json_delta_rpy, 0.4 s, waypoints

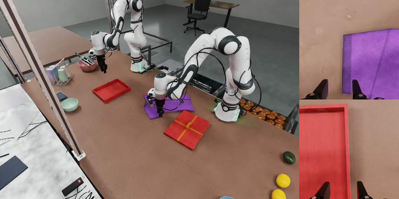R 426 -499 180, 0 0 -100, -4 -100 0, 41. L 375 163 49, 0 0 -100, -48 -88 0, 37. Camera 1082 759 972, -54 -54 -64, -71 71 0

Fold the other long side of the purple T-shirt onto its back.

{"right": {"position": {"x": -0.4, "y": 0.0, "z": -0.1}, "rotation": {"roll": 0.0, "pitch": 0.1, "yaw": 0.0}}, "left": {"position": {"x": 4.8, "y": -5.0, "z": -26.1}, "rotation": {"roll": -0.1, "pitch": -0.6, "yaw": 0.1}}}
